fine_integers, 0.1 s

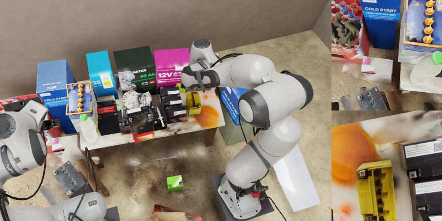R 481 -300 531, 3 -1 -100, 28 96 0, 88. L 352 399 741, 48 0 -88, 0 -100 0, 88. Camera -267 81 1669, 51 -15 -85, -29 -96 0
48139,-30006,53112,4475,30792,-92,8840,35217,39905,74060,-30410,17,-7851,8840

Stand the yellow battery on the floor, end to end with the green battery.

48953,-30850,52989,3460,31227,50,8840,35218,39903,74062,-30410,17,-7852,8840
